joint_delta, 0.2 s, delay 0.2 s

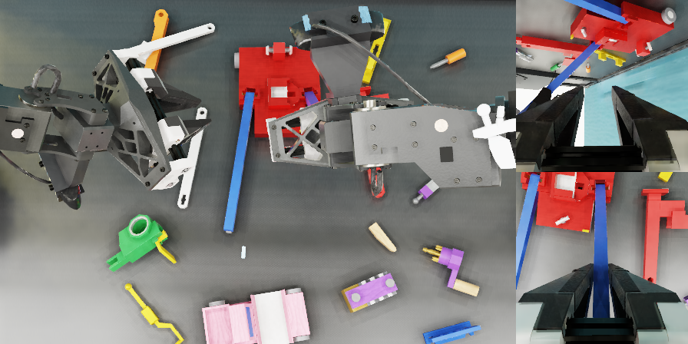R joints 3 6 18 -25 64 88, 93 -77 123, 38 7 -92, 18 -98 0, 12. L joints 7 -9 46 55 18 111, 99 80 140, 34 -62 -71, 87 49 -1, 23. Camera -149 -10 780, 27 2 -96, 3 -100 -1

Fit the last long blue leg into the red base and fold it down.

R612532579320483730495 L500500500500500500501
